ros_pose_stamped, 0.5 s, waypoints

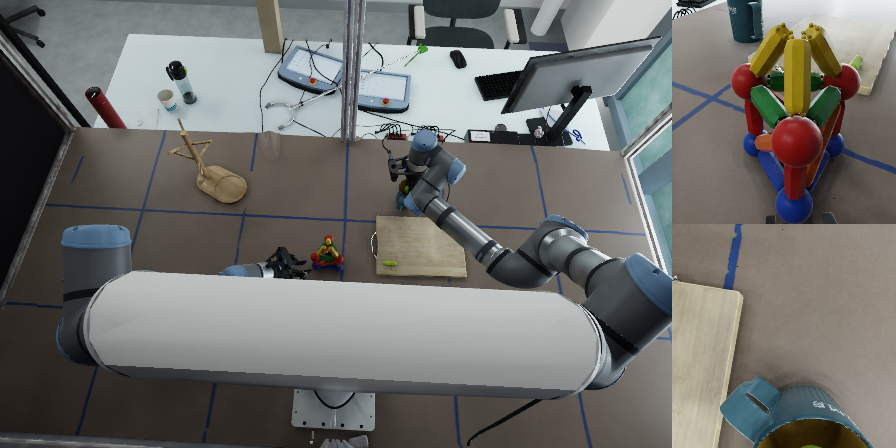R 700 -251 88, 0 -1 -100, 99 17 0, 33. L 375 128 56, 39 -66 -64, -86 -50 0, 36. Camera -144 5 1489, 44 1 -90, 4 -100 1
right_pose: {position: {x: 0.7001, y: -0.2510, z: 0.0880}, orientation: {x: 0.645, y: 0.764, z: -0.002, w: 0.004}}
right_gripper: {position: 0.0334}
left_pose: {position: {x: 0.3755, y: 0.1283, z: 0.0561}, orientation: {x: 0.785, y: -0.451, z: 0.369, w: 0.210}}
left_gripper: {position: 0.0359}

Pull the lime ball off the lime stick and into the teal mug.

right_pose: {position: {x: 0.7001, y: -0.2510, z: 0.0881}, orientation: {x: 0.645, y: 0.764, z: -0.002, w: 0.004}}
right_gripper: {position: 0.0484}
left_pose: {position: {x: 0.3858, y: 0.1125, z: 0.0398}, orientation: {x: 0.786, y: -0.451, z: 0.367, w: 0.211}}
left_gripper: {position: 0.0512}
